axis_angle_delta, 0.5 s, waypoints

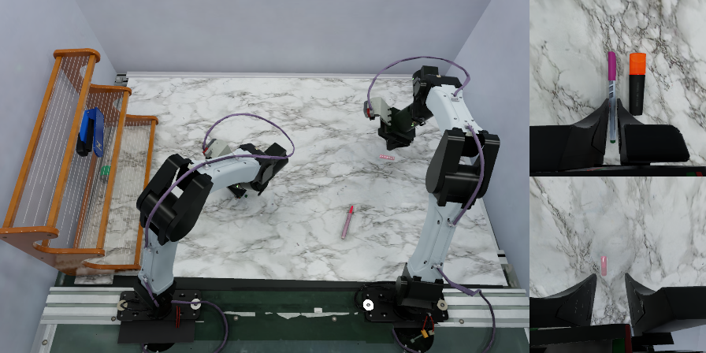R 446 -322 75, 12 40 -91, 99 -15 7, 45. L 327 146 32, 44 58 -68, 83 -56 6, 11. Camera -165 39 951, 49 0 -87, 0 -100 0

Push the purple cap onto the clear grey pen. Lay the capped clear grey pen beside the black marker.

right position: -0.9 -1.7 -2.0; rotation: -0.61 0.71 -0.35 5.6; gripper: 4.6
left position: -0.5 1.8 -0.6; rotation: 0.98 0.09 0.15 5.6; gripper: 0.0
